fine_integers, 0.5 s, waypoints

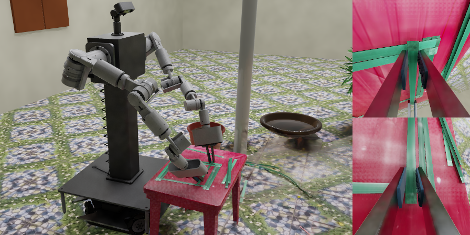R 534 -225 27, 23 66 -71, 95 -1 30, 14. L 538 0 23, 29 -30 -91, 95 -1 30, 14. Camera 937 -1679 898, -32 88 -34, 94 34 0
53356,-22495,2729,-17837,-19854,-10074,1372,53758,10,2311,19732,18625,20,1394

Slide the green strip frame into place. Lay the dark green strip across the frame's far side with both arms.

53541,-22686,2650,-17912,-19840,-10073,945,53934,-206,2293,19676,18604,-35,600
